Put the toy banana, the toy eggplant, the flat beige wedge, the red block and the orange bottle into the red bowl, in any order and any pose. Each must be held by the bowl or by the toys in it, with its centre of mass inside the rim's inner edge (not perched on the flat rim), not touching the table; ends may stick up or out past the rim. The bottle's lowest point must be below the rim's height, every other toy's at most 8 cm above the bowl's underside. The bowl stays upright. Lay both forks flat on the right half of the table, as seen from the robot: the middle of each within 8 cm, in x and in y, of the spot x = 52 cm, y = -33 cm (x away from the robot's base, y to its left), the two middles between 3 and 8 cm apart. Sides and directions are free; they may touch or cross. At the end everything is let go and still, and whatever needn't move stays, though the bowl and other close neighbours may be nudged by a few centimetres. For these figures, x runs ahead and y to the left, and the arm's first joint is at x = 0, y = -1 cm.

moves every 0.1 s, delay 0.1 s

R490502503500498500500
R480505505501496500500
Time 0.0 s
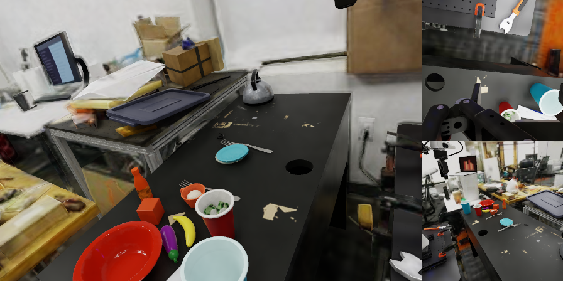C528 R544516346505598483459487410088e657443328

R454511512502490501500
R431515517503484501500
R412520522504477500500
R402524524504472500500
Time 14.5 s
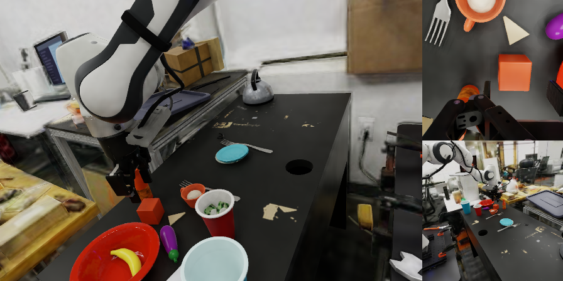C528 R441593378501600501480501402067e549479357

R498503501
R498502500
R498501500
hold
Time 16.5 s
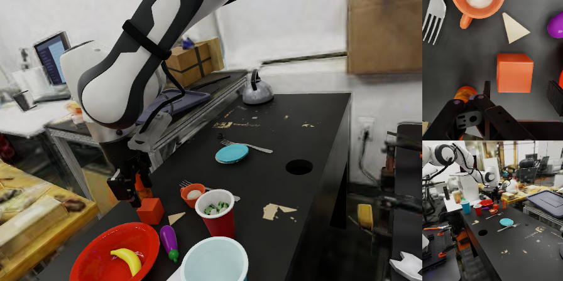C528 R440597378501600499481499402067e548482358

R496529501
R496521502
R496515503
R496510503
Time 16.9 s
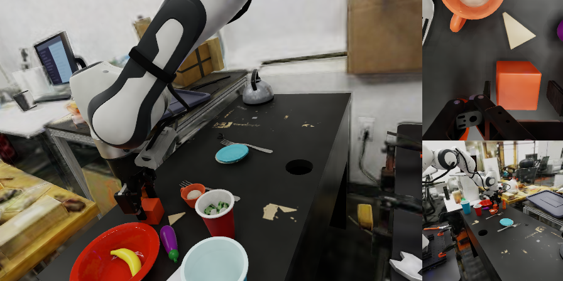C528 R440606377501600498481499402067e546487359

R496507503
R499503503
R501500502
R501499502501501501460
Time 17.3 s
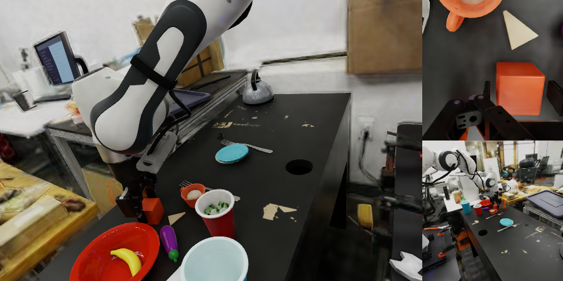C528 R440608377501600498481499402067e545489359

R501498502501501501460
R502499502501501500460
R502499502501501500460
R502499502501501500460
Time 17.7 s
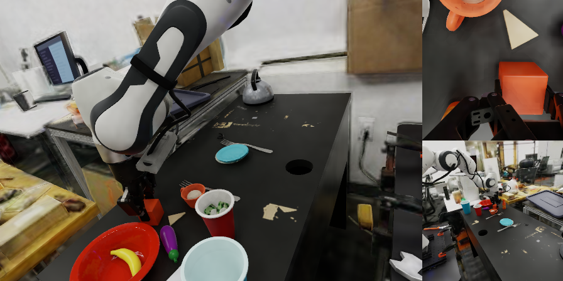C528 R439608377501600498481499402045e545489359

R502499502501501500460
R502499502501501500460
R502499502
R502499501
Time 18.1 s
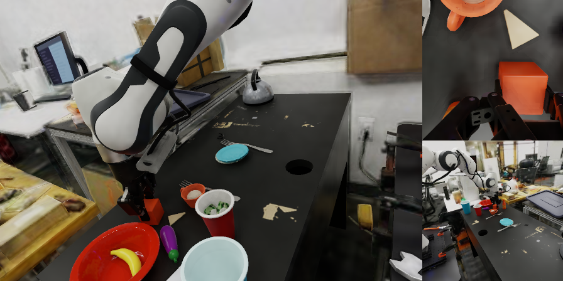C528 R439608377501600499480499402045e545489359

hold
hold
hold
R502499500
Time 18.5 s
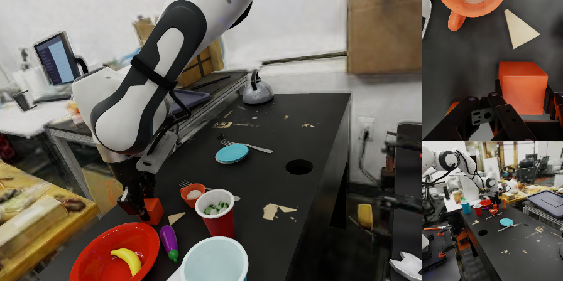C528 R439608378501600499480499402045e545489359

R502499500
R502499500
R502499500
R502499500
hold
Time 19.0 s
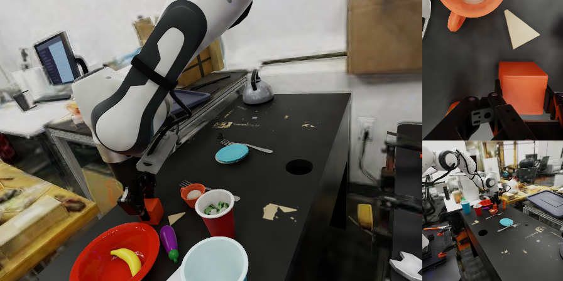C528 R440608378501600499480499402045e545489359

hold
hold
hold
hold
